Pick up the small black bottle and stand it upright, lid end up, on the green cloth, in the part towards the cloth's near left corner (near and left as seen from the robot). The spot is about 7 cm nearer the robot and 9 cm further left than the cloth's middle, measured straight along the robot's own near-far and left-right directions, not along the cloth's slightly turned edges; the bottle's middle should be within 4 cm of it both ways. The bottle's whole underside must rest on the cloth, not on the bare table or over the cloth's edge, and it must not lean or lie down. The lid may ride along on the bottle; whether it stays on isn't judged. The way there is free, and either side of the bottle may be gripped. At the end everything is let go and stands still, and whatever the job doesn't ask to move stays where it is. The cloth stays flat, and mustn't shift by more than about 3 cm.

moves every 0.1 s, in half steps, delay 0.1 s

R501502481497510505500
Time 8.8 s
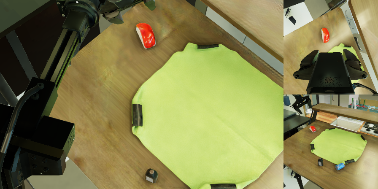C566 R501656361527591531409534477051

R502506467496516509500
R507510430493524514500
R512508404494530516500
R518510386492536517500
R517512382492538519500
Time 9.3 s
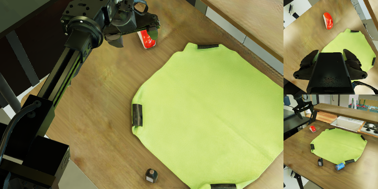C566 R502659346522595520403524493051

R516516380491540521500
R516518380491540521500
R519522381492540519500
R519526381492538519500
R516536386492534517500
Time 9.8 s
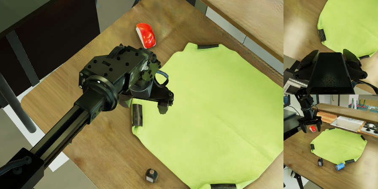C566 R505665317509599505404507526051

R515542393493532514500
R511552423498522509500
R508558452501514504500
R503548479
R500538494
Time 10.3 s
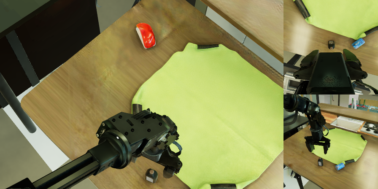C566 R508677296500600500411500545051

R500526500
R500514500
R501506502
R501504502
R499504502
R501504502
R500504500
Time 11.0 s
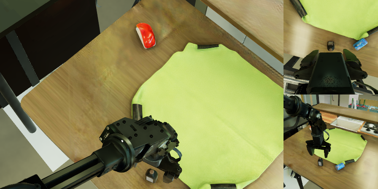C566 R508680296500600500411500545051

hold
hold
hold
R499518498
R500534500
R497542497
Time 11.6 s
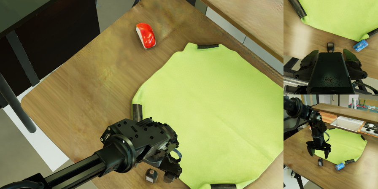C566 R508683296500600501411500545051

R497544497
R499536496
R497526497
R499516498498500501488
R500514500498500501488
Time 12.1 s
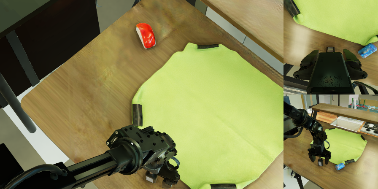C566 R508691296500600500411500545049

R500508500498500501460
R498502499500498500460
R500500500500498500473
R500498500500500500479
R500498500500500500479
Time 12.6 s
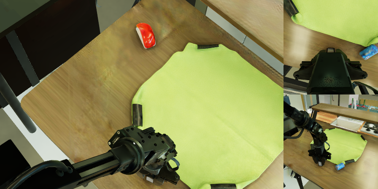C566 R508693296499600500411499545021

R500500500500500500479
R500476500
R500454500
R501446502
R507444504
R505464505
R505484503
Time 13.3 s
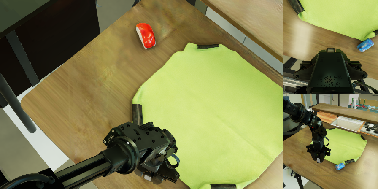C566 R507686295497600498411498545021

R502492501
R502492501
R502492501
R501492502
R502494501
R502496501
hold
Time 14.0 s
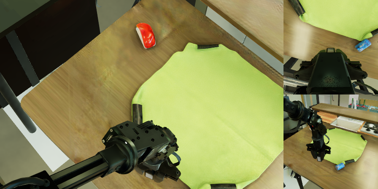C566 R507684295499600500411499545021

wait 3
R503496520
R505494536
R510492572
R509496597
R510502617
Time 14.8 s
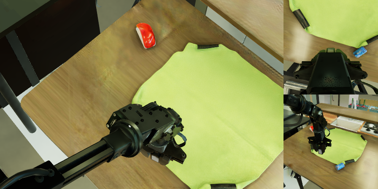C566 R511680305501600502411500546021

R511508623
R509526615
R506542602
R500556564495498503490
R497562536
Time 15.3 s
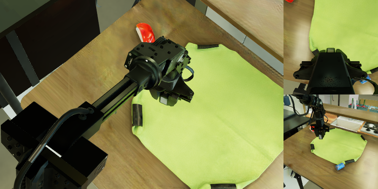C566 R515682332500600502411499545021

R497552513
R497542505
R497530503
R497526503
R496520501498500501531
